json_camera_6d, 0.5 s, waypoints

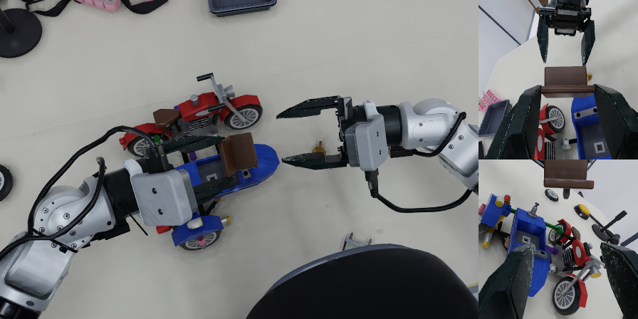R 61 -27 574, -98 11 15, -15 -95 -29, 52. L -21 1 523, 86 -30 41, 22 95 22, 42. Camera 684, 0 -34 -94
{"right": {"position": [0.061, -0.027, 0.574], "rotation": [-0.112, 0.305, -0.946, -0.153, -0.946, -0.287], "gripper": 0.052}, "left": {"position": [-0.021, 0.001, 0.523], "rotation": [0.457, 0.097, -0.884, 0.221, 0.951, 0.218], "gripper": 0.042}}

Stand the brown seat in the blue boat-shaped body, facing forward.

{"right": {"position": [0.056, -0.033, 0.622], "rotation": [-0.135, 0.266, -0.954, -0.116, -0.961, -0.252], "gripper": 0.052}, "left": {"position": [-0.036, 0.003, 0.549], "rotation": [0.583, -0.181, -0.792, 0.252, 0.967, -0.035], "gripper": 0.030}}
